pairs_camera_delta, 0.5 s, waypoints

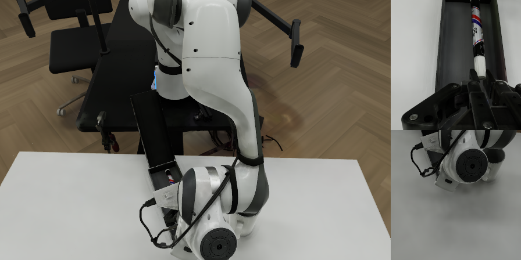R -37 222 859, -23 4 97, 92 -31 23, 14. Camera 827, 0 -68 -73

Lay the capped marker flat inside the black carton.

position x=-5 y=+20 z=+14 rotation rx=+0.7 ry=-1.4 rz=+2.8 grip=-14
